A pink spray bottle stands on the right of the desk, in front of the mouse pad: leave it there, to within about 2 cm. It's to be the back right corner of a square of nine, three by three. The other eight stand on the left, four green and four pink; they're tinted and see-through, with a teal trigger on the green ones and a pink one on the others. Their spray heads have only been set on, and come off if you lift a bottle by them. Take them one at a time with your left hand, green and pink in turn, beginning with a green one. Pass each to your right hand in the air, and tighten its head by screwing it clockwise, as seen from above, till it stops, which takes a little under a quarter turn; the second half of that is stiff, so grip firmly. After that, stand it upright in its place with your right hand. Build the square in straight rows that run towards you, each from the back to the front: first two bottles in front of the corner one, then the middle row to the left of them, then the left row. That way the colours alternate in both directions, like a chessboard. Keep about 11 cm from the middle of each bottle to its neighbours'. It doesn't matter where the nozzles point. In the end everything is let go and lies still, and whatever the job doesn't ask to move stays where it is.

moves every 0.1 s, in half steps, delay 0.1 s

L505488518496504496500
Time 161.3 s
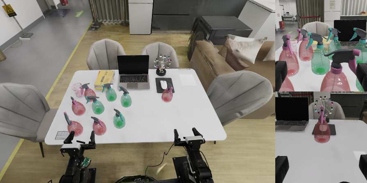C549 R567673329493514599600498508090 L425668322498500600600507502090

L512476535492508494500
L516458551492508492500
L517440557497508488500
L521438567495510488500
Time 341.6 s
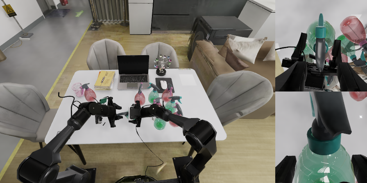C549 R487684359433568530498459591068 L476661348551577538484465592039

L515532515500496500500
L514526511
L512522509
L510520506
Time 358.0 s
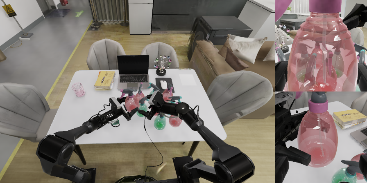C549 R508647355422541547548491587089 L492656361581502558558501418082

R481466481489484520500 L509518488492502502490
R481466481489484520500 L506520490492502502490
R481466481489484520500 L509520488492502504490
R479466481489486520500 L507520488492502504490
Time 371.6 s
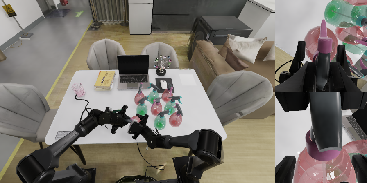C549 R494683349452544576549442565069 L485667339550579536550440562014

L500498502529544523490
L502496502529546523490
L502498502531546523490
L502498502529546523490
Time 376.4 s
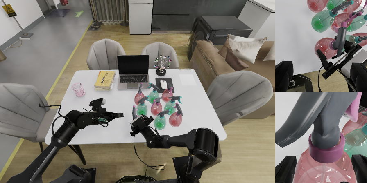C549 R500686352462545581583479551068 L468649335545573551588455486082

R504508510482526535490 L461486522528496511508
R498512506482526535490 L461486524528496511500
R496516502484526535490 L461488524528494511500
R496518500486528533490 L463488526527494513500
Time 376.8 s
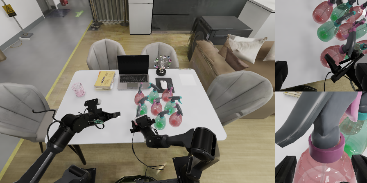C549 R502689354467546582593500537068 L462647337541569560590461483089

R518498509499530520490 L461486526529494513500
R535480518512530507490 L461484526529494513500
R529476515514522501490 L473486521522496511500
R527492515516516491490 L475486521520496509500
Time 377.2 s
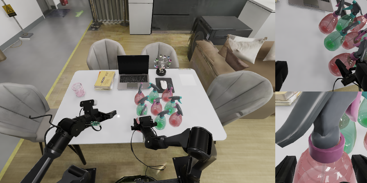C549 R508689356479543588598509518067 L457647340536563569593467482089

R525510515515510487490 L473486521520496509500
R525518513515508485490 L473486521522496509500
R514524507511502488490 L473486519522496511500
R502524502506498492490 L475484519522496511500
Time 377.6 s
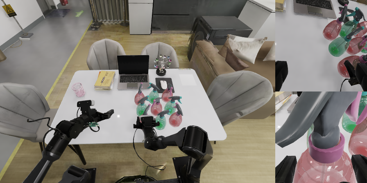C549 R512691358489538592599502511067 L454646341533559574594470482089

R494524500504496494490 L475484519520496511500
R494518498502496496490 L479486519518496509500
R496512498502496496490 L481486517516496509500
R494508498502494496490 L481486517518496509500
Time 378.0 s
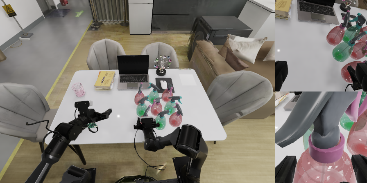C549 R512694358489538592599502511067 L451645342530555578595474482089

R496508498504494496490 L479484519518496509500
R496510498504494494490 L477484519518496509500
R496506498504496496490 L483484517516498509500
R496504498502496496490 L489486514512498507500
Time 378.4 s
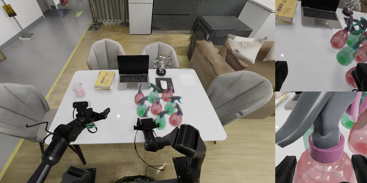C549 R512696358489537592599502511067 L448645343526552581596478483089

R496500498502496496490 L495486512510500504500
R496500498502496496490 L496488510508500504500
R496500498502496496490 L498488510508500504500
R496500498502496496490 L495488512508498504500
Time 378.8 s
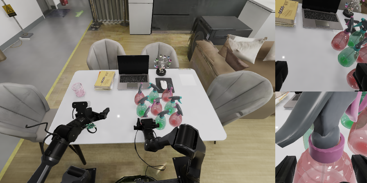C549 R512696358489537592599502511067 L448644343526551582596479482089

R496500498502496496490 L498490510506498502500
L498494508
L500498504
hold
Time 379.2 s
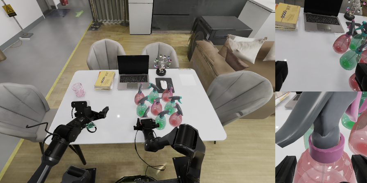C549 R512696358488537592599501513067 L447643344525549584597480483089

hold
hold
R500500500500500500524
R500500500500500500524
